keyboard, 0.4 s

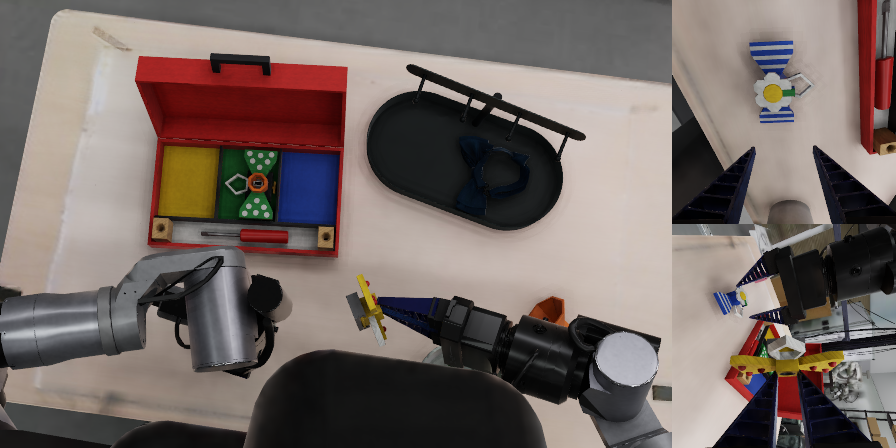R 60 1033 88, -93 26 26, -18 -93 31, 22. L -100 1131 65, 2 100 -1, 29 0 96, 62. Camera 1222, 0 98 18, 100 0 0

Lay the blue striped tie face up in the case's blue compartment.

R> a2 f10 i12 q8 l7 x22 L> a1 f13 s2 i1
